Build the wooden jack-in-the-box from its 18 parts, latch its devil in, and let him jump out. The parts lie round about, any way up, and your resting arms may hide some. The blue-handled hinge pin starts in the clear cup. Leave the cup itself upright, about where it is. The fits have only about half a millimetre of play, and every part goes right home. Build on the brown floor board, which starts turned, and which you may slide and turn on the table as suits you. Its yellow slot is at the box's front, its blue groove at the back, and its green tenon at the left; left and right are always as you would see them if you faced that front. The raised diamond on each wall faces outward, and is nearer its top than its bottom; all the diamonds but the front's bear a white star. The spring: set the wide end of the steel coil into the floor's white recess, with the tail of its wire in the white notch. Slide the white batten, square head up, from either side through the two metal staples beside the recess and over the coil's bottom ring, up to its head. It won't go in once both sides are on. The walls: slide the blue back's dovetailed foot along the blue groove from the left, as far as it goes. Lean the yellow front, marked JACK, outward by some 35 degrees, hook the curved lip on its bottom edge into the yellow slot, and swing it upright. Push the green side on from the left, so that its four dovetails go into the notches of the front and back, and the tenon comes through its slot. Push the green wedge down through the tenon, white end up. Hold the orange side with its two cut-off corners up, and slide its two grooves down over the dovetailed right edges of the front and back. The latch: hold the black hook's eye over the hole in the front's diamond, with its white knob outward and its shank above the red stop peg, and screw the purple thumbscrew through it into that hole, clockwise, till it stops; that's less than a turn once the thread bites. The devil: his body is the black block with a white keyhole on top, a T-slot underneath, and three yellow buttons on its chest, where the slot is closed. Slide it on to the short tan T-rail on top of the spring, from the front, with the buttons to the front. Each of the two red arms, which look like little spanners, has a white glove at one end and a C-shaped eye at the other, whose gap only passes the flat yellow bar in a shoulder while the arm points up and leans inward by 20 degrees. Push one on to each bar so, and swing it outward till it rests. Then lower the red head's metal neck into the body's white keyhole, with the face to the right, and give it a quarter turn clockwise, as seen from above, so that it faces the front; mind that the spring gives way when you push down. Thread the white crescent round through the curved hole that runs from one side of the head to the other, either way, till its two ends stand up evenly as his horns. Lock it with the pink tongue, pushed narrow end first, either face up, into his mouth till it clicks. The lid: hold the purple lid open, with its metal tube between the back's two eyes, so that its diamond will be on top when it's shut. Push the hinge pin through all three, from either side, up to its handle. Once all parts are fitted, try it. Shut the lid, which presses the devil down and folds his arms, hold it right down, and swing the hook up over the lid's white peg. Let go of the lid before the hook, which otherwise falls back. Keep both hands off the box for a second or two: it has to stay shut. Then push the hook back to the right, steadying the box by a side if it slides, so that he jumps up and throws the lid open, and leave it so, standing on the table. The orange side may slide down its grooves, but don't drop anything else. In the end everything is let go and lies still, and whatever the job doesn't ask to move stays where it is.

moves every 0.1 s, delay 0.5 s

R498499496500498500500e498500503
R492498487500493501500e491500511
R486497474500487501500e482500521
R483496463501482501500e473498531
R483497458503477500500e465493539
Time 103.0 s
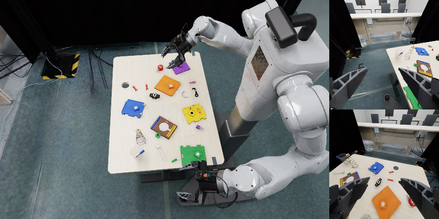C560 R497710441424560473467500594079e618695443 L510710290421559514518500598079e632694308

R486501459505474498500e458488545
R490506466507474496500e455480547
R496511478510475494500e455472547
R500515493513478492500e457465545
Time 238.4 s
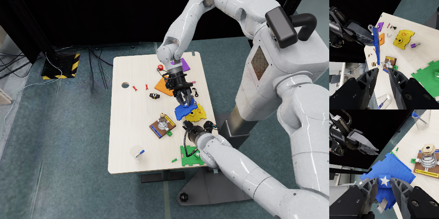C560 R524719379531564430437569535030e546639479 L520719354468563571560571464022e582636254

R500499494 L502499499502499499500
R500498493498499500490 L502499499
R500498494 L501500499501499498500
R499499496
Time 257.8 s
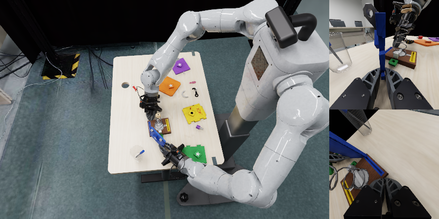C560 R477768384493584446424530557000e529659450 L491765349436534569574503568008e566676277

R507496483496498499500 L507491529504506501491
R507496483496498499500 L507491529504506501490
R507496483497498499500 L508491529504506500490
R507496483497498499500 L508492529504506500490
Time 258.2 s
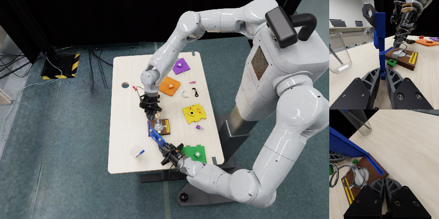C560 R477768384493584446424530557000e529659450 L490765349435534568573503568009e566676277

R507496483497498499500 L508491531504506501490
R508496482496497499500 L500500500500500500490
R508496482496497499500 L500500500
R507496483497498499500 L501499503
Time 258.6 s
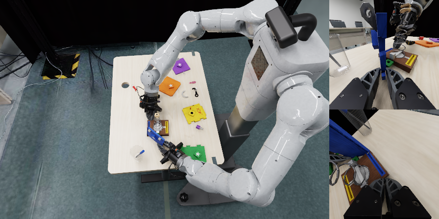C560 R477768384493584446424530557000e529659450 L489765351435533569573503568012e565677278

R504496487 L503497509
R503496488 L503497510
R503496488497499500500 L504497510
R503496489497499500500 L504497510
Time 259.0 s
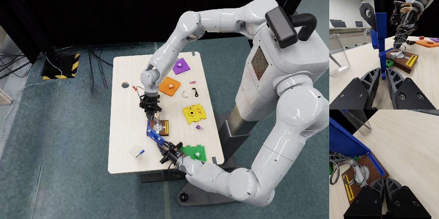C560 R477768383493583445424531557000e529659450 L488765350435533568573503569011e565677278

R503496489497499500500 L504497510
R503496489 L504496512502503501490
R503496489 L504495514502503501490
R503496489 L505495516502503500490
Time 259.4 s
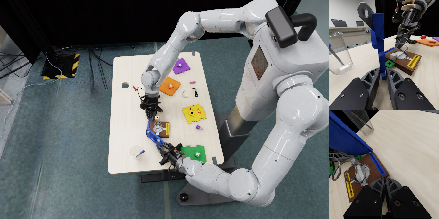C560 R478768382494583445423531556000e529659449 L488765349434534567572503569011e565677278

R503496489 L505495517502504500490
R503496489 L506494518503504501490
R503496489 L506494520503505501490
R503496489 L507494521503505500490
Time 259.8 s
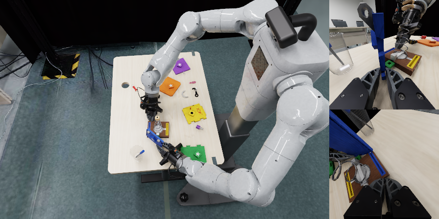C560 R478768382493583445423531556000e529659449 L488765349434534567572503569011e565677278

R503496489 L508494522503505500490
R503496489 L508493524503505500490
R503496489 L509493526504506501490
R503496489 L509492527504506501490
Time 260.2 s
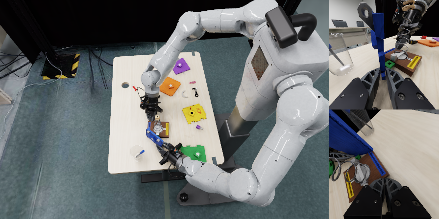C560 R478768382493583445423531556000e529659449 L487765349434534567572504569011e565677278

R503496488 L510493527504506500490
R503496488 L511493528504507500490
R503496488 L512492530504507500490
R503496488 L500500500500500500490
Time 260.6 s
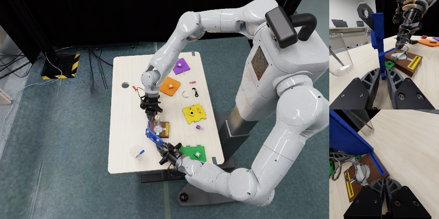C560 R478768382493583445423531556000e529659449 L487765349434534567572504570011e565677278

R503496488
R503496488 L501499503
R502496489 L502499505
R502496489 L502499505
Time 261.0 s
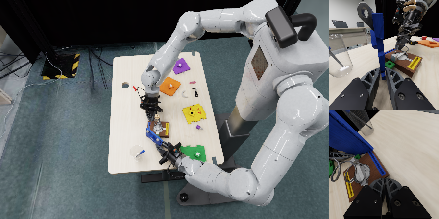C560 R478768383493583445424531556000e529659449 L487765350434533567572504569011e565677278

R502496490 L503498506
R502496490 L503498507
R501496490 L503498507
R501496491 L503498507
